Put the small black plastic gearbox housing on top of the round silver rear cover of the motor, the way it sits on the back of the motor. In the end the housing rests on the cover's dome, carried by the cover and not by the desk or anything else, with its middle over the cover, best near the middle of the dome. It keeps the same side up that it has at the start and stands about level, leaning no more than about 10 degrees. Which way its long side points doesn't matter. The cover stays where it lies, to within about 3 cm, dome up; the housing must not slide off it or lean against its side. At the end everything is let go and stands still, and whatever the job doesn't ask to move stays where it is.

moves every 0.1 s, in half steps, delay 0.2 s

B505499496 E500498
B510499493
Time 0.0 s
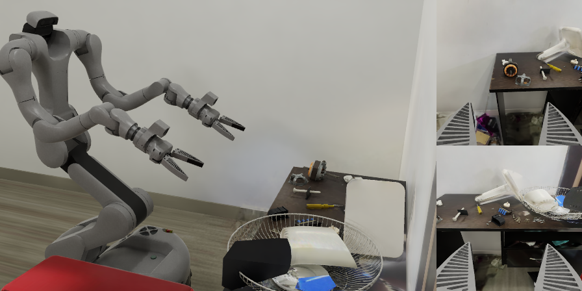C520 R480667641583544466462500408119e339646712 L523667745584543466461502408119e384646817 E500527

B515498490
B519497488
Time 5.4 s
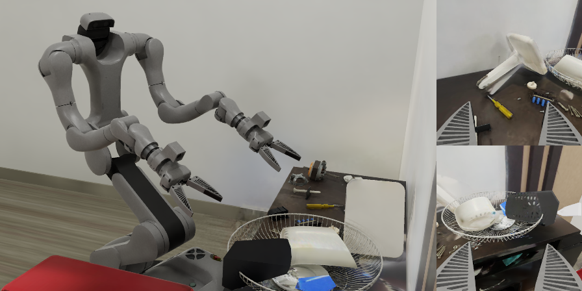C520 R491668574567544440434500425119e381646687 L566668658568543440433502426119e457646771 E500527

B508498498
hold
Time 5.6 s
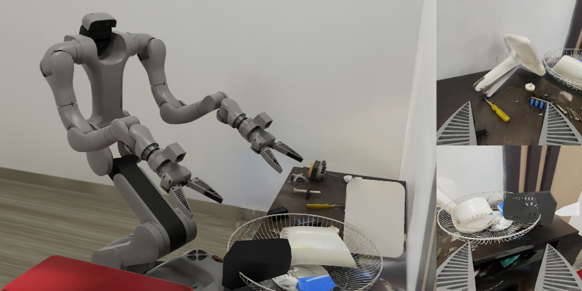C520 R491668571567544440433500426119e382646686 L567668655567543440433502426119e459646770 E500527

hold
hold
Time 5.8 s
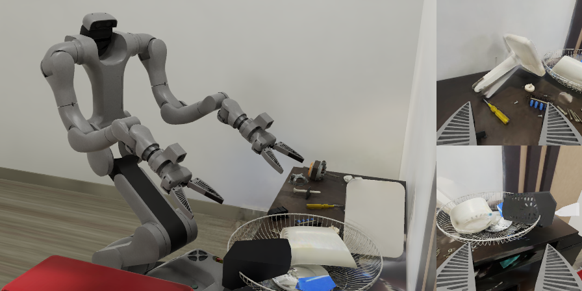C520 R492668571567544440433500426119e383646685 L568668654567543440432502426119e460646769 E500527

hold
L486508485506508503477
L474518469510516508477
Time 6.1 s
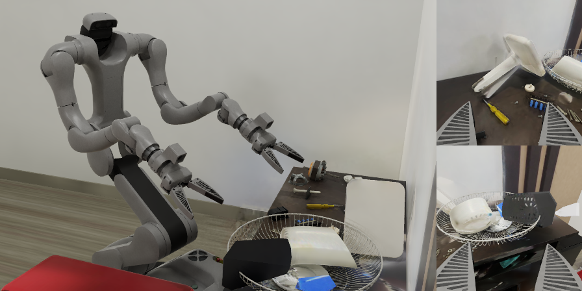C520 R492668570567544440433500426119e383646685 L568668654567543440432502426119e460646769 E500527

L465530459514522512490
L462534453516524512500
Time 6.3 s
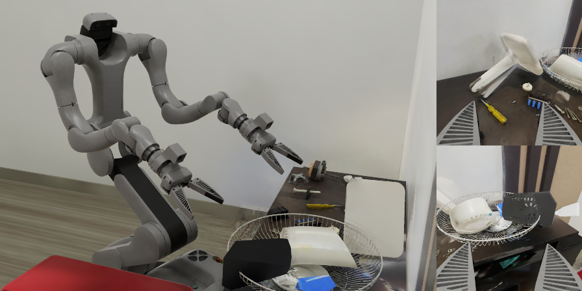C520 R492668570567544440433500426119e383646685 L566669652564545438430503429099e462645768 E500527

L477520472512514508500
L480522472511514509500
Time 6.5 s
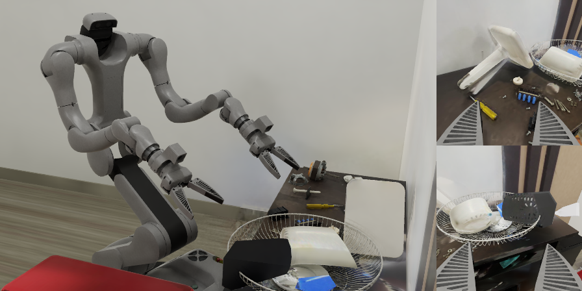C520 R492668570567544440433500426119e383646685 L562672647557550435424503435093e466642767 E500527

L469536463514520512500
L480526475511516509500
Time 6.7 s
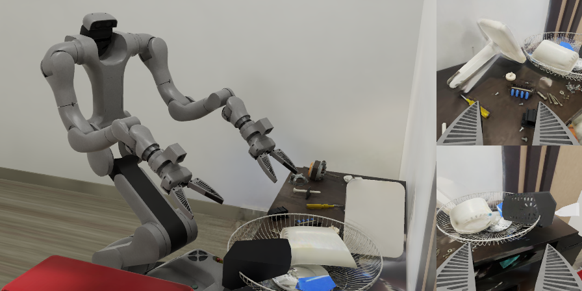C520 R492668570567544440433500426119e383646685 L559674644552555434421503439093e470639765 E500527

L488522484510512507500
L482528481510514507500
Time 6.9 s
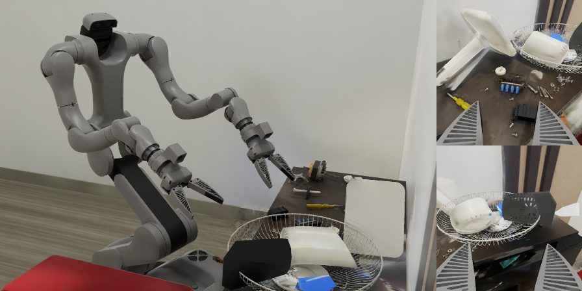C520 R492668570567544440433500426119e383646685 L556678640545559434416503445093e474635763 E500527

L484528482510514507500
L492518486507510505500
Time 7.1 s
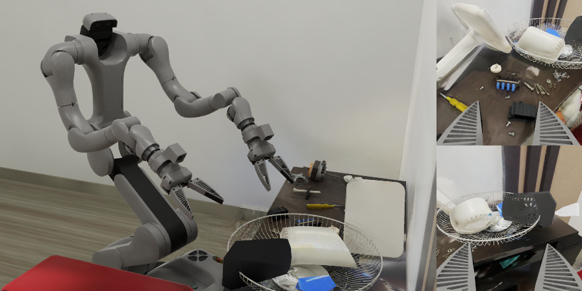C520 R492668570567544440433500426119e383646685 L554680638541562433414502449093e477632762 E500527

L496508490504506502500
L495508491503506503500
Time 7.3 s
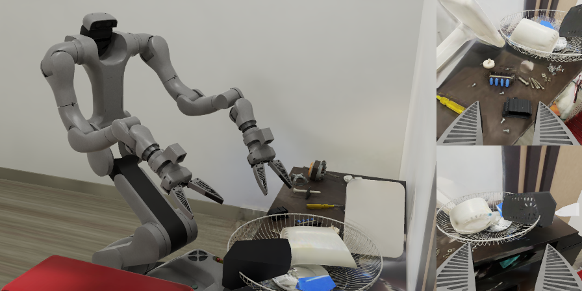C520 R492668570567544440433500426119e383646685 L553683636536566434412502453093e479629761 E500527

L493510493503506503500
L496510496503504503500
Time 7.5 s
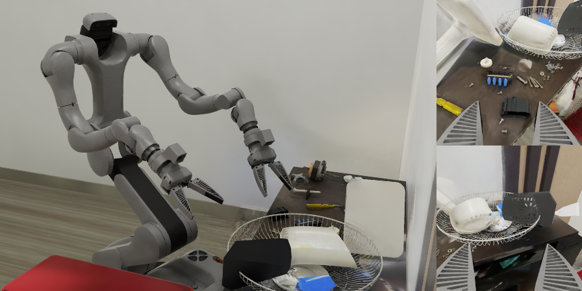C520 R492668570567544440433500426119e383646685 L552684635534567434411502455093e481628760 E500527

L495510494503504503500
L495510494503506503500
